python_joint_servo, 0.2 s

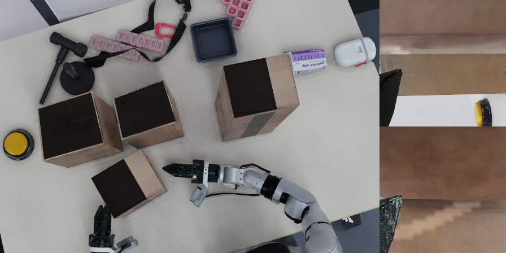R joints -44 -11 49 31 -59 -20 -14, 314 126 88, 40 91 -3, 1 3 100, 82. L joints 0 43 38 34 79 -67 33, 271 314 105, 93 -36 2, 2 0 -100, 82. Camera 200 105 1547, 14 -5 -99, -33 -94 0
right.servo_j([-0.775, -0.188, 0.849, 0.534, -1.038, -0.355, -0.238])
right.gripper.move(0.082)
left.servo_j([0.006, 0.745, 0.657, 0.586, 1.385, -1.168, 0.570])
left.gripper.move(0.082)

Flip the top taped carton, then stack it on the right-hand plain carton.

right.servo_j([-0.720, -0.297, 0.807, 0.346, -0.998, -0.374, -0.198])
left.servo_j([0.030, 0.849, 0.684, 0.581, 1.378, -1.211, 0.603])
